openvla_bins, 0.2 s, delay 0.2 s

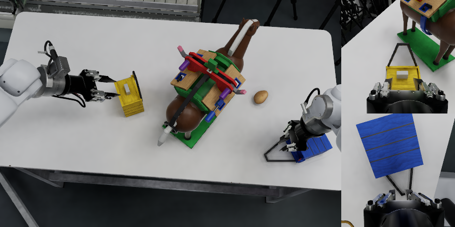R 345 104 1054, -19 41 89, 8 91 -40, 20. L -170 -78 1033, 67 2 74, 34 88 -32, 46. Camera 1081, 0 -35 -94

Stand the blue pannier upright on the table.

127 123 129 132 150 113 61 128 128 128 128 128 128 137
